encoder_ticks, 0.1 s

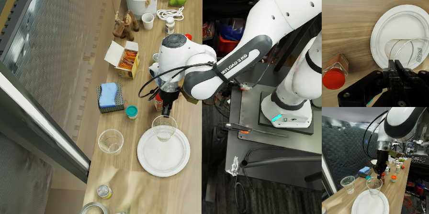R joints -16 1 37 -134 18 138 4, 475 219 161, -1 24 -97, -5 97 24, 2. Camera 406 638 1105, 9 -42 -90, -98 -22 0
1864,2065,2465,519,2256,3621,2091,2

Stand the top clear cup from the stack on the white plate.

1864,2103,2463,515,2238,3657,2091,2
